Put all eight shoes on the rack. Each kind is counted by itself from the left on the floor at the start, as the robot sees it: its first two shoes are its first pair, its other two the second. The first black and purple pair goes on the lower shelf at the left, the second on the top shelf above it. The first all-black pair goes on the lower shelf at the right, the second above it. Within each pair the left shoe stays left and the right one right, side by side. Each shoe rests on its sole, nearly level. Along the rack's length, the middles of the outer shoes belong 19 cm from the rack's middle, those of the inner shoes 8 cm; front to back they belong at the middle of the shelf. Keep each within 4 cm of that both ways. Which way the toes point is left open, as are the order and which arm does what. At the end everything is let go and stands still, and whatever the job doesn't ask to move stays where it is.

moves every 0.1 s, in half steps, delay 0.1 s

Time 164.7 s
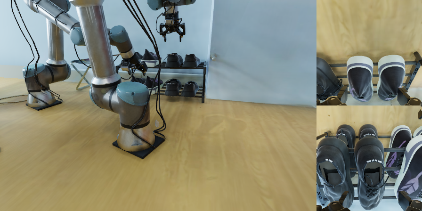C523 R522524543510590543403500524085 L469569527520576561405500531087

hold
hold
hold
hold
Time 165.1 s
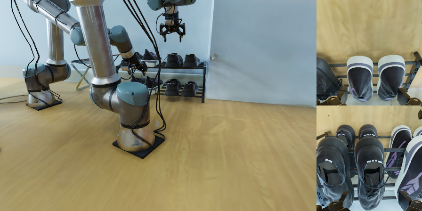C523 R522524543510590543403500524085 L469569527520576561405500531087

hold
hold
hold
hold
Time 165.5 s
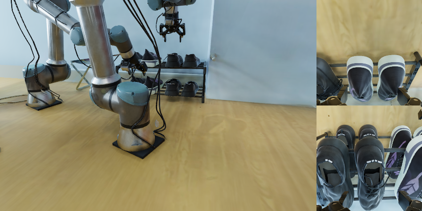C523 R522524543510590543403500524085 L469569527520576561405500531087

done
